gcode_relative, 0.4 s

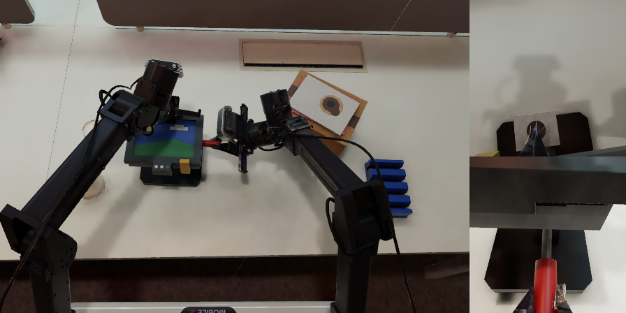R 428 -21 99, 5 86 -50, 100 -5 1, 16. L 490 88 168, 56 -11 -82, -17 -98 1, 0. Camera 8 -11 957, 41 -6 -91, -2 -100 6

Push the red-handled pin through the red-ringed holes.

T1 G91 G1 X1.1 Y15.3 Z-0.9 A0.0 B-0.7 C1.6 S0.0
